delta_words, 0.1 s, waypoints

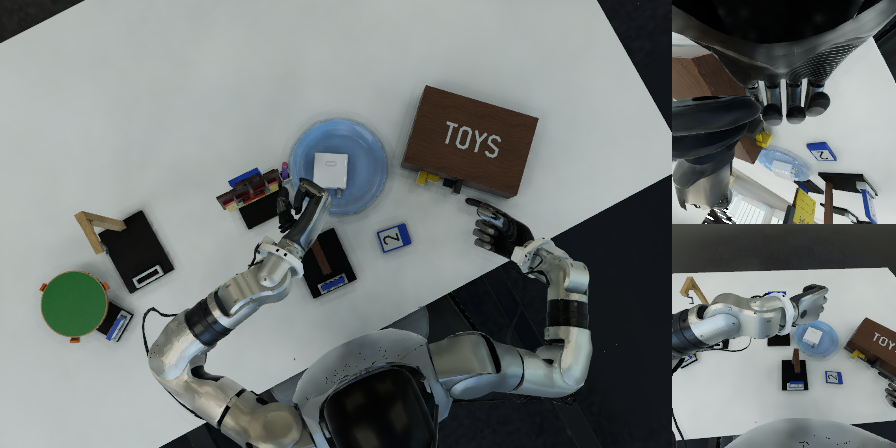R 237 1259 103, -85 -19 49, 7 -96 -26, 81, tips -15 -45 139, -18 -143 131, 5 -76 88, 19 -80 86, 30 -85 75. L -64 1119 133, -44 48 76, 89 11 44, 21, tips -1 79 134, -4 114 134, 7 79 84, 22 81 85, 36 82 77. Camera 1339, 0 100 7, 100 0 0

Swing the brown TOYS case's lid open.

R right 1 down 1 away 2 tipnear 1 tipleft 1 open 3t500499500i500501500m500500500l500500500 L right 0 tipaway 0 open 3t500501500i500499500l500500500
